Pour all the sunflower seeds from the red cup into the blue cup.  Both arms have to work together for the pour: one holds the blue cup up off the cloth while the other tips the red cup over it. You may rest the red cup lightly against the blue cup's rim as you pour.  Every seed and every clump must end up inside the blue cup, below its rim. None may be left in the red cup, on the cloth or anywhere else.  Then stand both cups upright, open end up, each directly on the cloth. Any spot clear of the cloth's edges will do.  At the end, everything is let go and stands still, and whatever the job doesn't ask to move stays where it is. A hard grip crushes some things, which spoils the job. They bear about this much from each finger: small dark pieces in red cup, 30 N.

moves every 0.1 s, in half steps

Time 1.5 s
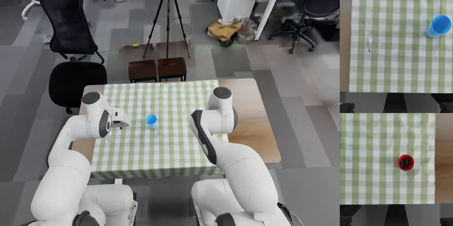C561 R553729358501600500600499502079e556644242 L428728355501600501600499506078e432644239

R505508505496504503500 L503508508497496496500
R512514510493506505500 L504514516493492493500
R525534521483514510500 L511534533486482484500
R535550533476522516500 L515552550476474475500
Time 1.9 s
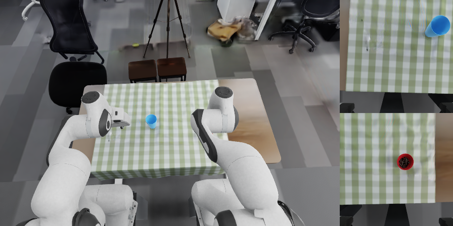C561 R555731359499600498600501499078e556643246 L429730356505600499599495510078e432643242

R542564542469528521500 L517568566471468470500
R545572550465530523500 L517578576467466468500
R546576552463530523500 L519582580465464469500
R546578552461528524500 L520584582465464469500
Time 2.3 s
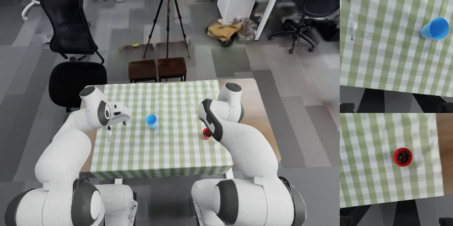C561 R561740364487598485598510483078e557639262 L431739363522597488595482527078e430638260

R544578550461526524500 L523586579465464469500
R543578548461526524500 L523584578465464469500
R541578549463526525500 L525584573463464469500
R541578547463526525500 L524582569463466469500
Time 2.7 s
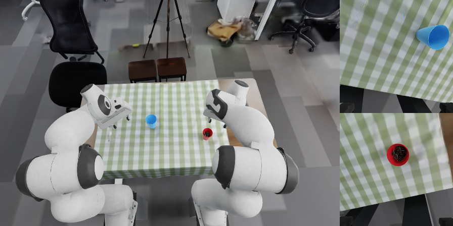C561 R566749368476593474594515469078e559638281 L433749371537591482586474544078e428638280

R541580547463524525500 L524582567463466467500
R539582545463524525500 L522584568463466467500
R537584545463524525500 L521586566463466467500
R534586544465524525500 L519588564465466467500
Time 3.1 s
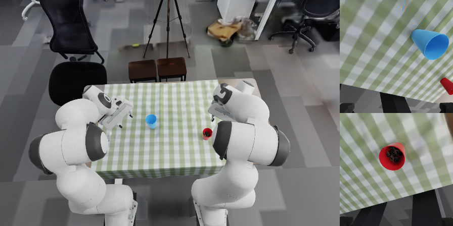C561 R572761374460584463585519451078e562643304 L437761380557579476570469564078e427644302

R534588542465524527500 L519588560465466467500
R532590542465526527500 L518588558465466465500
R530592540465526527500 L520588556465466465500
R528592538465526527500 L522588557467466464500
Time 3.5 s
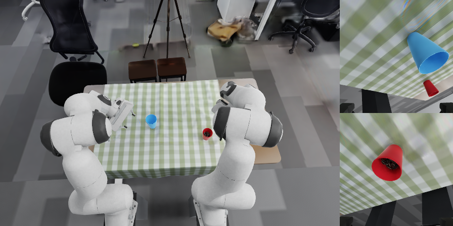C561 R576771378448574458576519438078e566651320 L440771386570567476555470578078e425652316

R523594535465526527500 L526588555467466464500
R521594533465528525500 L528588553467466464500
R515596532465528525500 L531588550467466464500
R508596531465528523500 L533588548466466462500
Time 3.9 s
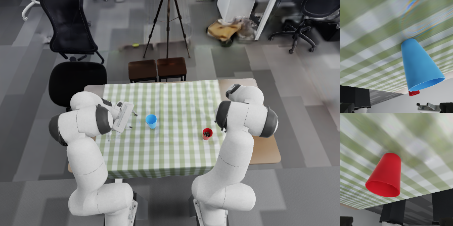C561 R579784381434560456565517426078e572664334 L443784392583552481536475590078e421663329

R500596528463528525500 L539586545468466462500
R491594525463528525500 L540584543468468462500
R491570520473520520500 L531562534476476471500
R484560514476520518500 L533552530478478473500
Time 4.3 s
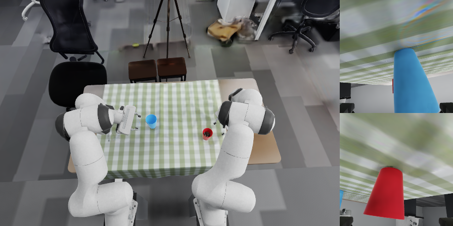C561 R579797383423546457554511416078e579679343 L448796396592537489518484597078e417676339

R477548511478518515500 L534540527480478475500
R473540510478518515500 L536534525480480475500
R479530507482514513500 L529526520485484478500
R478524505484514512500 L527520516487486480500
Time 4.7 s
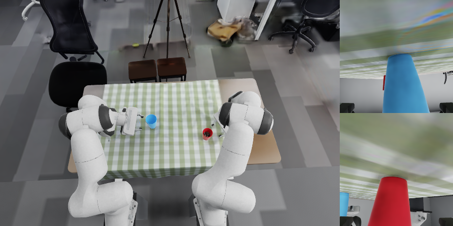C561 R576804383417538459546506412078e581687346 L454802399596527496507492599078e415683343

R478516503486512512500 L524514515487486482500
R478512501486512512500 L524510515488486484500
R478510501485512510500 L522508513490488483500
R480510501487512510500 L522508511490488485500
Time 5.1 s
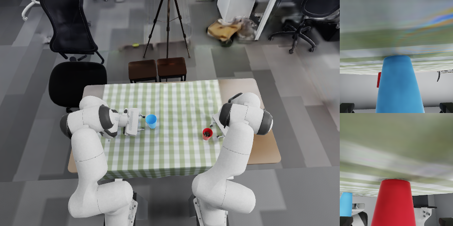C561 R573806382414533461542503409078e582690347 L457803400598522500501496600078e415686344

R484506500489510508500 L516506510492490487500
R484504498491508507500 L515506508492492487500
R482502499491508507500 L517504508492492487500
R484500498491506507500 L515502508494494489500
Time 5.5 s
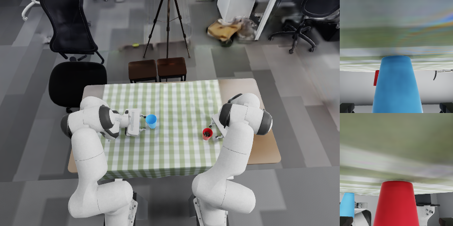C561 R571807382413531462540501408078e582691347 L459804400598520502498498600078e414687344

R486500498493506507500 L511502507497496490500
R490500497495506507500 L507500507497496492500
R492498497495506507500 L503500508497496492500
R493498497495504505500 L503500508497496492500
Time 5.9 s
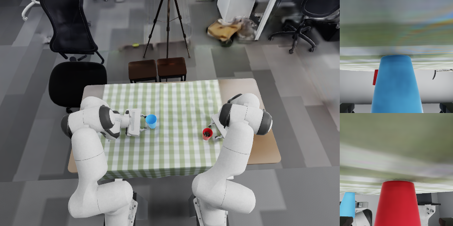C561 R570807382412530463540501408078e582691347 L460804400598519503497499600078e414687344

R493498497495504505500 L503500506497496492500
R494500499497504505500 L503502506497498492500
R496500499 L501502504
hold
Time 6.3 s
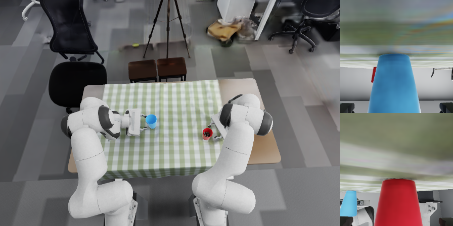C561 R570807382411528464538500408078e583692347 L460804401599516504496500600078e413689345

hold
hold
hold
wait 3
R478504489 L527504494
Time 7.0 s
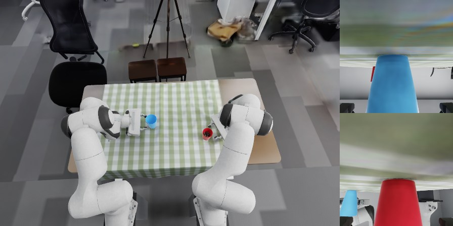C561 R570807382411527464538500407078e583692347 L460804401599515504496500600078e413690345

R456508478498500502500 L555510492500500498500
R446508473 L568512492
R445508471 L570514492
R465506481501498496495 L547516491501500504495
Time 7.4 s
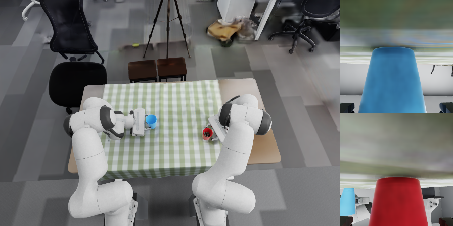C561 R563808379410523463538499407077e582692348 L469804401599511503497501600076e415691346

R482502488503498493495 L525514492503500506495
R493500493505500493495 L507512495503498508494
R499498496507500493494 L499510496503498508494
R501498496507500493495 L499510496503498508495
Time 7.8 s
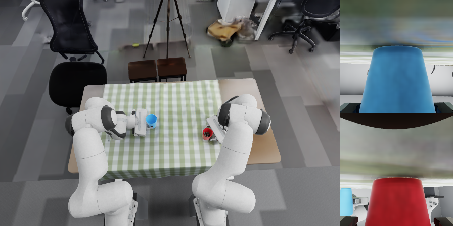C561 R561808378410523463538498408064e581691348 L471804401599511503497502600065e416691346

R501500496507500493495 L499510494503498508494
R499498496505500495494 L499510494503498508495
R497498496504500497495 L499510494503498508495
R497500496504498499495 L499510494503500506507
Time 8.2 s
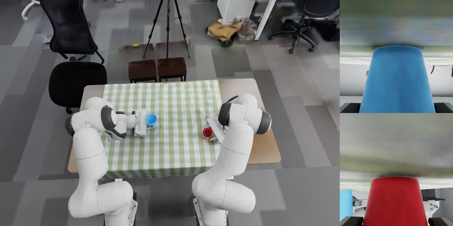C561 R561808378410526463538499407059e581689347 L471804401599512504496501600064e416690346

R498494498502498500507 L501502494
R498486500 L503496493
R489466510 L516484486
R482448517 L531474479
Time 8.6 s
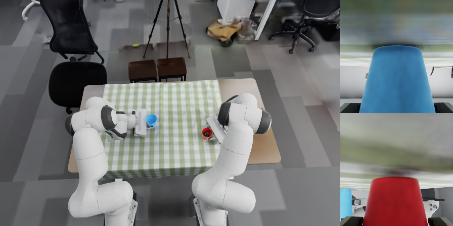C561 R560806378411526463538500408058e580687347 L471804400599514505495500600064e417689346

R465438527502502500500 L550468469
R451430537504502501500 L565460462498502498500
R437434543508502501500 L573458459496502499500
R432440546514504500500 L575458459492502497500
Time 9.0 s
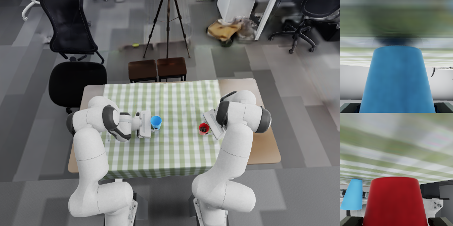C561 R553797383410527465538506408058e576681344 L480803396599515504496502600064e420686345

R428450549522506499500 L573460459490502497500
R428454547528506500500 L571462460486500498500
R428458547533506501500 L571464462483500496500
R430460544535506503500 L571464462481500497500
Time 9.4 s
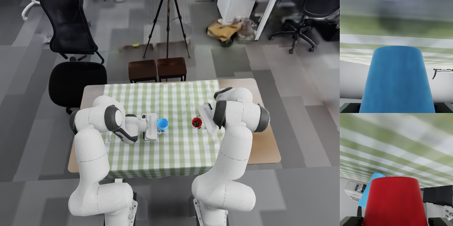C561 R542790391410532472535520408058e571674342 L491801389599516503496507600064e425682343

R430462546537506505500 L572464464479500497500
R430462546539506505500 L572464466479500497500
R428462547539508505500 L572462466477500495500
R426462545539508503500 L572462468477502495500
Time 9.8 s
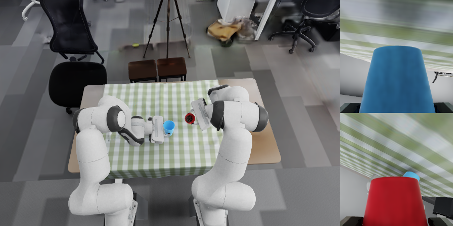C561 R530785398408535482532538413058e567669339 L502799383599517502495515599064e429680342

R429460540539506503500 L568460470479502495500
R434462536535504503500 L561460473481500497500
R451468527529504504500 L548462481483500496500
R461470522527504504500 L538460486483500496500
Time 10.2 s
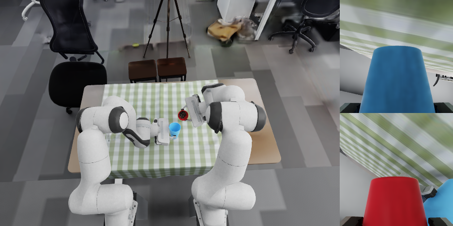C561 R520780403408537490530552420058e563665336 L510797379599517501496522597064e433678341

R470472518525504505500 L531460492485500496500
R474474516523504503500 L527460494485500496500
R478478513519504503500 L523462495487500496500
R479474509523504503500 L523458495485500494500
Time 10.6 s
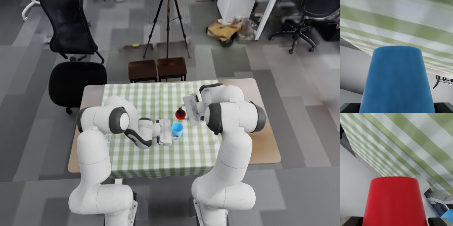C561 R516778404407538496528561426058e562662334 L514795377598517500495526596064e434676340

R478468503529504504500 L524454497483500494500
R484470500527504504500 L518456499483500494500
R490472499523504503500 L514458502485500496500
R494478501514502502500 L510464503489500495500
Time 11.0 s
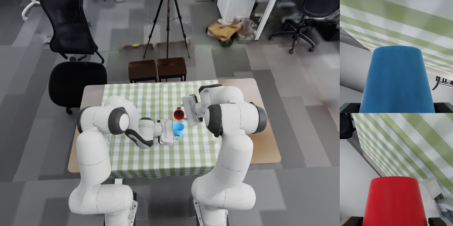C561 R514775403407537502526569433058e561659331 L515792376599517500495531595064e435674339

R497484507508502503500 L508468503493500495500
R497488508505502503500 L508472503493500495500
R498490512 L509474505493500495500
R496492513 L509476505493500495500
